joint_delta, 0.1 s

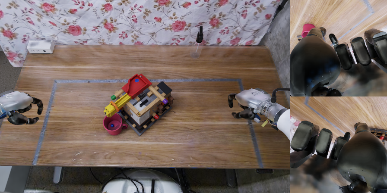R joints -68 -58 31 -121 -18 10 58, 486 -337 278, 5 24 -97, -99 -9 -7, 20, tips 3 -156 237, 4 -184 238, 9 -150 145, 31 -152 139, 49 -153 126. L joints 83 64 -42 -106 8 -27 -50, 446 398 274, -1 -25 -97, 100 -6 0, 12, tips -30 160 222, -29 181 220, -17 159 128, 3 163 122, 21 171 111. Camera 109 -12 1041, 49 1 -87, 2 -100 0

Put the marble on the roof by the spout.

R490485521542532537511502t500499500i500501500m500500500 L500500500500500500500502t500500500i500500500
